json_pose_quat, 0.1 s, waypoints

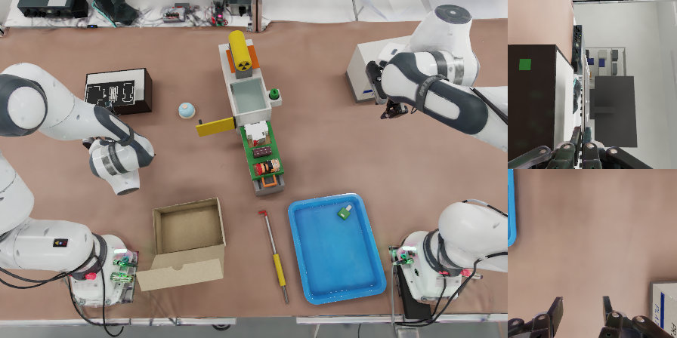R 409 -369 253, 0 0 -100, 98 18 0, 44. L 518 547 124, 94 34 -2, 2 1 100, 3. Camera -86 18 1053, 35 1 -94, -1 -100 -1
{"right": {"position": [0.409, -0.369, 0.253], "rotation": [0.001, 0.638, 0.770, 0.001], "gripper": 0.044}, "left": {"position": [0.518, 0.547, 0.124], "rotation": [0.402, 0.407, 0.586, 0.574], "gripper": 0.003}}

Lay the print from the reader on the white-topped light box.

{"right": {"position": [0.409, -0.370, 0.252], "rotation": [0.002, 0.640, 0.769, -0.001]}, "left": {"position": [0.523, 0.550, 0.094], "rotation": [0.399, 0.398, 0.584, 0.583], "gripper": 0.000}}
